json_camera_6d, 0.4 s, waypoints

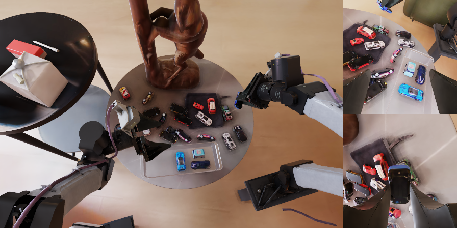R 257 -55 734, -28 -15 95, 84 44 31, 27. L -28 60 620, 94 -30 17, 34 70 -63, 86. Camera 738, 0 -43 -90
{"right": {"position": [0.257, -0.055, 0.734], "rotation": [0.469, -0.883, -0.006, 0.839, 0.444, 0.315], "gripper": 0.027}, "left": {"position": [-0.028, 0.060, 0.620], "rotation": [-0.073, -0.652, -0.754, 0.339, 0.695, -0.634], "gripper": 0.086}}

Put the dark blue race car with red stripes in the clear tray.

{"right": {"position": [0.151, -0.005, 0.677], "rotation": [0.449, -0.834, 0.320, 0.396, 0.507, 0.766], "gripper": 0.000}, "left": {"position": [0.007, 0.052, 0.620], "rotation": [-0.025, -0.541, -0.841, 0.270, 0.806, -0.526], "gripper": 0.086}}
